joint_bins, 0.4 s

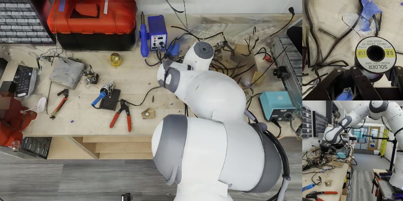R joints -25 33 15 -108 0 155 -33, 689 -126 103, 27 7 -96, -32 95 -2, 41. Camera 151 28 936, 45 0 -89, 0 -100 0

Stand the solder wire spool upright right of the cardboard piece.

155 130 111 146 102 64 153 1
